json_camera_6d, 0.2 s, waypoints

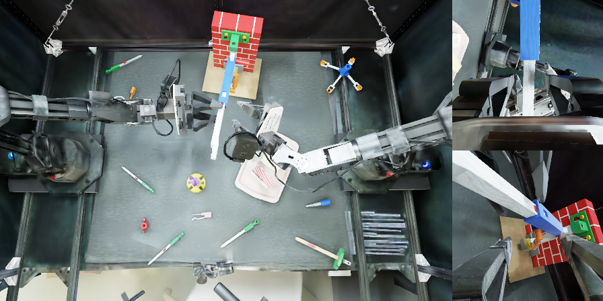R 31 -93 680, -63 -57 53, 26 -79 -56, 45. L -20 -97 689, 99 -8 13, 7 -54 -84, 35. Camera 877, 1 -23 -97
{"right": {"position": [0.031, -0.093, 0.680], "rotation": [-0.734, 0.214, -0.644, 0.257, -0.790, -0.556], "gripper": 0.045}, "left": {"position": [-0.020, -0.097, 0.689], "rotation": [-0.134, -0.838, 0.529, 0.069, -0.540, -0.838], "gripper": 0.035}}

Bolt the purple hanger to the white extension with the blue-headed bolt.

{"right": {"position": [0.031, -0.093, 0.680], "rotation": [-0.735, 0.213, -0.643, 0.257, -0.790, -0.556], "gripper": 0.046}, "left": {"position": [-0.021, -0.083, 0.679], "rotation": [-0.121, -0.843, 0.524, 0.072, -0.534, -0.843], "gripper": 0.036}}
